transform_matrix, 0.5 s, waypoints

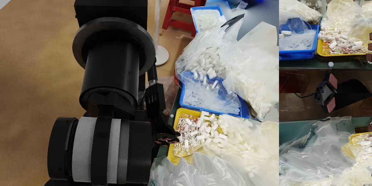R 169 -256 41, 9 35 -93, 98 13 15, 117, tips -37 85 167, 56 208 225, 64 238 202, 65 258 170. L 257 20 48, -9 -26 -96, -68 72 -13, 117, tips -34 -91 164, 45 -214 209, 49 -245 187, 48 -262 153. Base. Camera 126 -631 1154, -1 58 -82, 100 2 0
right matrix: -0.169 0.981 0.092 0.169 0.927 0.126 0.353 -0.256 0.335 0.145 -0.931 0.041; gripper: 0.117; thumb: -0.037 0.085 0.167; index: 0.056 0.208 0.225; middle: 0.064 0.238 0.202; ring: 0.065 0.258 0.170
left matrix: -0.723 -0.685 -0.092 0.257 -0.647 0.718 -0.257 0.020 0.242 -0.127 -0.962 0.048; gripper: 0.117; thumb: -0.034 -0.091 0.164; index: 0.045 -0.214 0.209; middle: 0.049 -0.245 0.187; ring: 0.048 -0.262 0.153
base: 0.000 0.000 0.000

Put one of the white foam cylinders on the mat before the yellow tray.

right matrix: -0.170 0.981 0.093 0.168 0.926 0.127 0.355 -0.259 0.337 0.147 -0.930 0.037; thumb: -0.037 0.084 0.167; index: 0.060 0.208 0.225; middle: 0.063 0.238 0.202
left matrix: -0.723 -0.685 -0.091 0.258 -0.647 0.718 -0.257 0.023 0.242 -0.127 -0.962 0.044; thumb: -0.033 -0.091 0.164; index: 0.048 -0.213 0.209; middle: 0.048 -0.245 0.187; ring: 0.048 -0.262 0.154
base: 0.000 0.000 -0.001
